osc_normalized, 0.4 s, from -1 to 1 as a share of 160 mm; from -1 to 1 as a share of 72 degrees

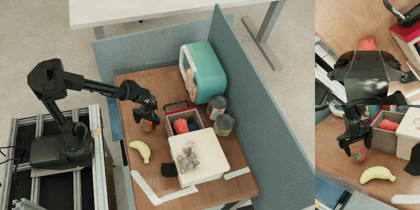R 242 36 57, -1 -1 -100, 84 -54 -1, 55. Camera 205 -381 801, 10 54 -83, 98 -17 0

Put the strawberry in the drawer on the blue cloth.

[-0.001, -0.001, 0.007, 0.000, -0.002, 0.000, -1.00]
